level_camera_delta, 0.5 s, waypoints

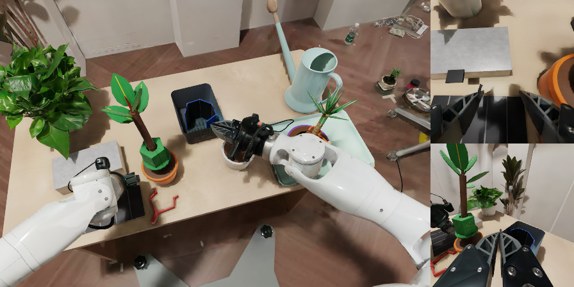R 3 616 399, -84 23 49, 50 0 87, 0. L -295 765 293, -15 88 46, 95 0 31, 65. Camera 817, 0 87 49, 100 0 0

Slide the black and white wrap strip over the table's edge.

R500500500500500500500 L503500501499501499501
